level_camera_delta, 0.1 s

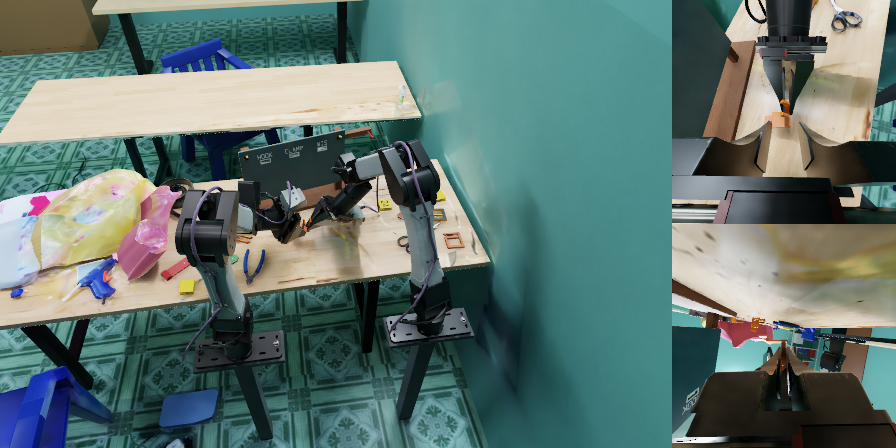R -70 908 874, -65 74 -18, 44 17 -88, 7. L -105 895 858, 77 43 48, 45 18 -88, 42. Camera 974, 0 72 70, 100 0 0

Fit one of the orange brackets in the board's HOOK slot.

R500500500500500500493 L504504499499501500499
